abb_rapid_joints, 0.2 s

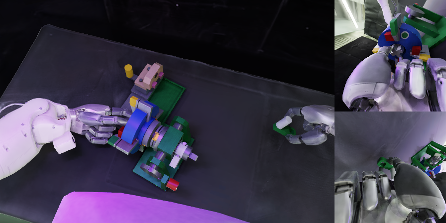R joints 108 -43 -56 70 -60 1 12, 514 -260 61, -16 34 -93, -98 6 19, 23, tips -43 -78 198, -41 -110 199, -21 -75 99, -2 -79 92, 15 -87 82. L joints 34 -49 39 70 -21 43 -14, 421 165 101, -15 -97 18, 44 -23 -87, 39, tips -49 73 199, -48 124 200, -20 75 102, 0 77 96, 19 83 84. Camera 187 3 796, 38 9 -92, 24 -97 0
T_ROB_R: MoveAbsJ [108.1,-42.8,-56.4,70.3,-60.1,0.6,11.7], vmax, fine, tool0;
T_ROB_R: g_MoveTo 23.3;
T_ROB_R: Set_thumb [-43.0,-78.1,197.6];
T_ROB_R: Set_index [-41.1,-110.1,199.1];
T_ROB_R: Set_middle [-21.0,-75.3,98.9];
T_ROB_R: Set_ring [-2.2,-78.8,92.5];
T_ROB_R: Set_little [14.8,-87.0,81.6];
T_ROB_L: MoveAbsJ [34.1,-49.2,38.7,70.3,-20.6,43.0,-14.4], vmax, fine, tool0;
T_ROB_L: g_MoveTo 39.5;
T_ROB_L: Set_thumb [-48.9,73.4,198.7];
T_ROB_L: Set_index [-48.1,123.8,200.1];
T_ROB_L: Set_middle [-19.7,74.7,102.0];
T_ROB_L: Set_ring [0.4,76.5,95.6];
T_ROB_L: Set_little [18.7,83.1,84.4];

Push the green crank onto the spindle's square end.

T_ROB_R: MoveAbsJ [108.1,-43.6,-55.5,71.4,-57.3,2.1,10.7], vmax, fine, tool0;
T_ROB_R: g_MoveTo 0.0;
T_ROB_R: Set_thumb [-43.2,-77.7,197.8];
T_ROB_R: Set_index [-40.9,-109.6,198.9];
T_ROB_R: Set_little [14.7,-87.1,81.6];
T_ROB_L: g_MoveTo 0.0;
T_ROB_L: Set_thumb [-49.2,72.8,198.9];
T_ROB_L: Set_index [-48.3,124.2,200.2];
T_ROB_L: Set_middle [-19.8,74.8,101.9];
T_ROB_L: Set_ring [0.3,76.7,95.5];
